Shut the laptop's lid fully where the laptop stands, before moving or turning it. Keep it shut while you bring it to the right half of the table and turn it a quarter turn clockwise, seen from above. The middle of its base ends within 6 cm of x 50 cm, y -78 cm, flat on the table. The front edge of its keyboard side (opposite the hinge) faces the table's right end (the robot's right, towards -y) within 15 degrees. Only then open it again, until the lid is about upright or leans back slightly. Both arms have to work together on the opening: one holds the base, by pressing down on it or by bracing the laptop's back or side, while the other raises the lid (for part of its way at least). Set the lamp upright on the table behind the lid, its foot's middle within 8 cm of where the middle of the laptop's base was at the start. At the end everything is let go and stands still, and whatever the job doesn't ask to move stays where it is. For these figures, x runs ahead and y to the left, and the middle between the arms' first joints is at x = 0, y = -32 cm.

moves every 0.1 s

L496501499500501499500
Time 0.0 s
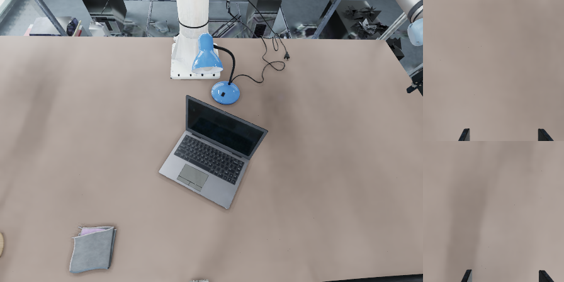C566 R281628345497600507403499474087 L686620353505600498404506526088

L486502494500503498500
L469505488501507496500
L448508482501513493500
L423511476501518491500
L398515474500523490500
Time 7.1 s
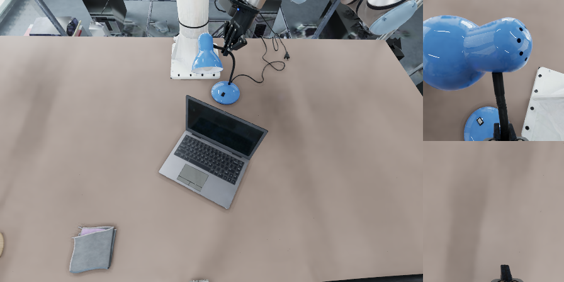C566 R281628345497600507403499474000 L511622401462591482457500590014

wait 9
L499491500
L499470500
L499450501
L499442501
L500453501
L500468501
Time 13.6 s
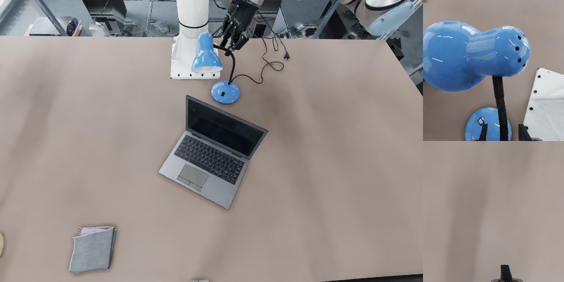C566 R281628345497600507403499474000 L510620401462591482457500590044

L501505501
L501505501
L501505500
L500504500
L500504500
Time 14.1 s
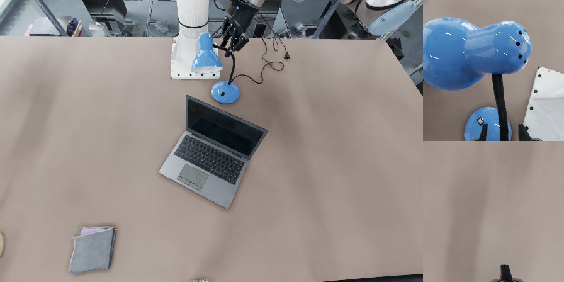C566 R281628345497600507403499474000 L510622401462591482457500590044

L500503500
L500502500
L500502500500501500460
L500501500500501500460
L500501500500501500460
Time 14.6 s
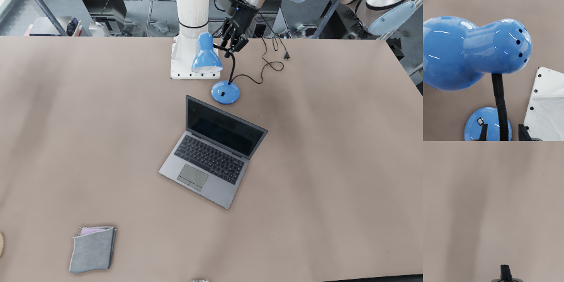C566 R281628345497600507403499474000 L510622401462591482457500590038

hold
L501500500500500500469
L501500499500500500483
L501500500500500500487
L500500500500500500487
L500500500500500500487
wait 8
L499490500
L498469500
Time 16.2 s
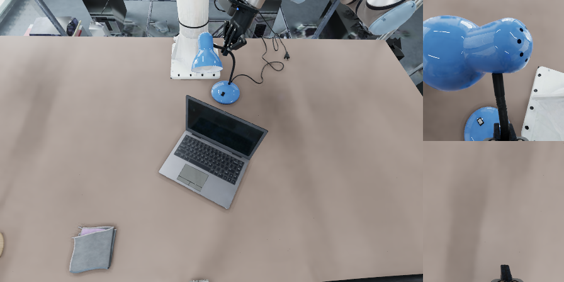C566 R281628345497600507403499474000 L510622401462591482458500591014

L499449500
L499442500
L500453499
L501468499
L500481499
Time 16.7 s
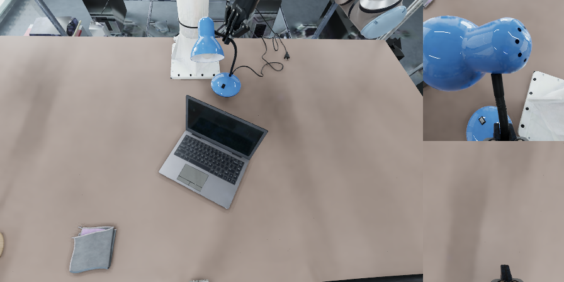C566 R281628345497600507403499474000 L510609402463591482458500591014

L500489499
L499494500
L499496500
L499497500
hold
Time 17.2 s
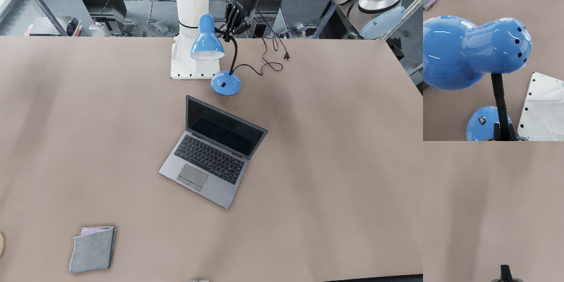C566 R281628345497600507403499474000 L510607402462591482458500591014

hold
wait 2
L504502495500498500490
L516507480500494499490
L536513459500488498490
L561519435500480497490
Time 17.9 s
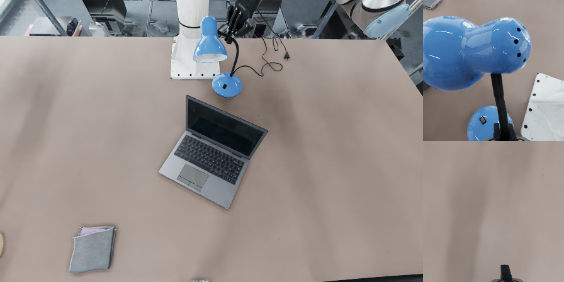C566 R281628345497600507403499474000 L514608397463591480454501589014

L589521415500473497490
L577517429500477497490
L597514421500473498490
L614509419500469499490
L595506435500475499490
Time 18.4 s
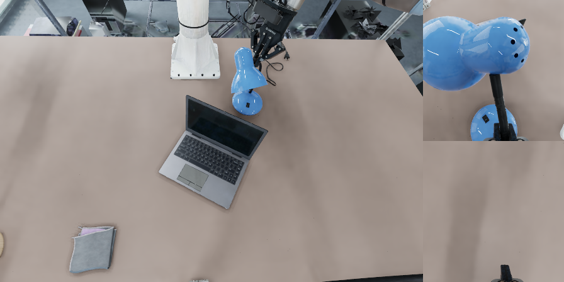C566 R281628345497600507403499474000 L539613374472592471432502573013

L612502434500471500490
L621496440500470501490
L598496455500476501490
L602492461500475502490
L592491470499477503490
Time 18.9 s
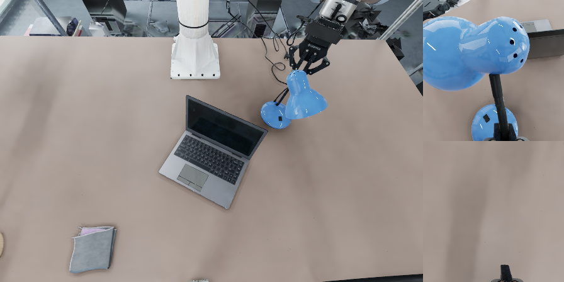C566 R281628345497600507403499474000 L571612357480591464415502552013

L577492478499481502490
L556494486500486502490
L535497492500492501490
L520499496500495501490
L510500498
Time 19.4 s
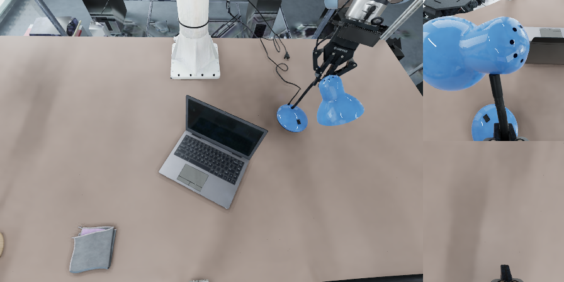C566 R281628345497600507403499474000 L586610353483591461409500540013

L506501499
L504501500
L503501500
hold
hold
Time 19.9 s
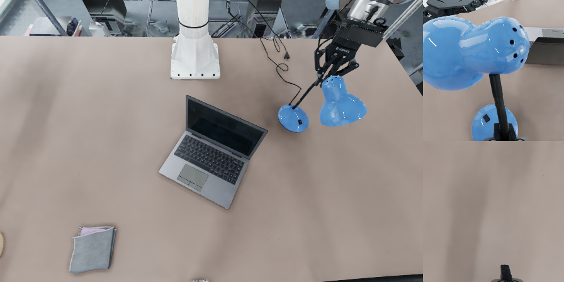C566 R281628345497600507403499474000 L588610352483591461408500539013

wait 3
R501500498
R504501492500501501500
R510502482500502503500
R517504469500503506500
R526506455500504508500
R537508443499506510500
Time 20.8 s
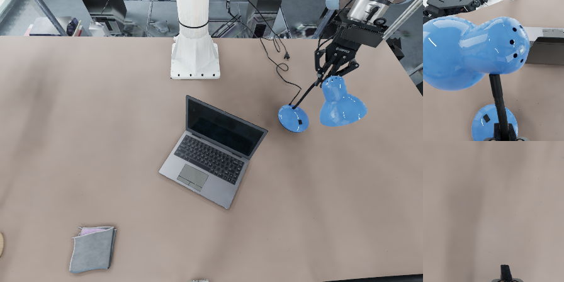C566 R285628339493600507403495476000 L588610352484591461408500539013

R551510431498507512500
R566512422497508513500
R583514415495509514500
R601516412493509514500
R583512432494507511500
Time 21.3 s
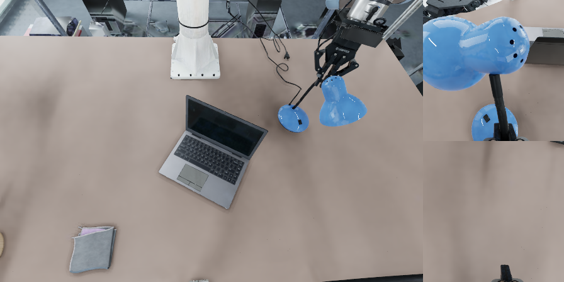C566 R305632315480598504403481485000 L588610353483591461408500539013

R599513433492507511500
R617514434490508510500
R597511449491507508500
R620512448489508507500
R641512451486508506500
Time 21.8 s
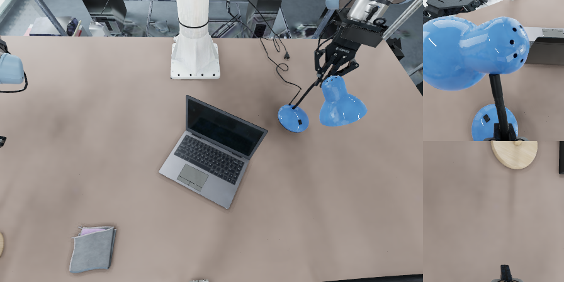C566 R336636297471596497405471495000 L588610352483591461408500539013

R617509463488507504500
R642509466486507503500
R607506478489506502500
R634505482487507501500
R603503489490505500500
